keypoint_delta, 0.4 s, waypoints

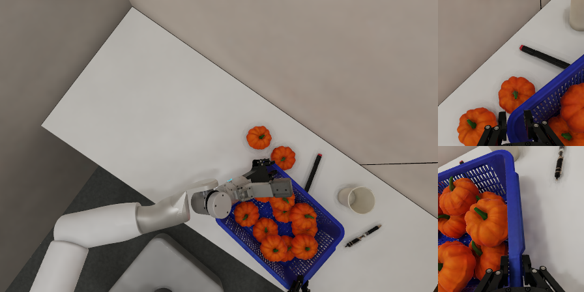R 257 920 -340, 34 59 73, 68 38 -63, 17. L 160 872 3, 68 65 34, 25 23 -94, 23. Camera 1012, 0 100 8, 100 0 0

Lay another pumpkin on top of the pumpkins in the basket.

R500500500511507489488494510 L465521580506493504482512507
